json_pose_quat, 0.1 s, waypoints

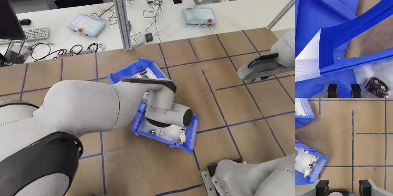R 325 -423 396, 0 -1 -100, -1 -100 1, 37. L 414 -60 94, 55 40 -73, -56 -47 -68, 16. Camera 152 9 799, 40 -9 -91, -21 -98 0
{"right": {"position": [0.325, -0.423, 0.396], "rotation": [0.005, 1.000, -0.004, -0.002], "gripper": 0.037}, "left": {"position": [0.414, -0.060, 0.094], "rotation": [0.321, -0.840, 0.402, -0.172], "gripper": 0.016}}

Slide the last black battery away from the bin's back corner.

{"right": {"position": [0.325, -0.423, 0.395], "rotation": [0.005, 1.000, -0.004, -0.001], "gripper": 0.038}, "left": {"position": [0.418, -0.061, 0.082], "rotation": [0.321, -0.839, 0.404, -0.174], "gripper": 0.019}}
